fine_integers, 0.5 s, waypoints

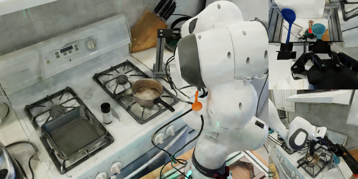R 473 -233 307, 69 -48 -54, 58 82 0, 54. Camera -271 481 884, 63 -37 -68, -51 -86 0
47312,-23293,30743,6552,20549,-3538,5398

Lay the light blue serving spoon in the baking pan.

43356,-18389,30164,6404,21150,-3496,1362
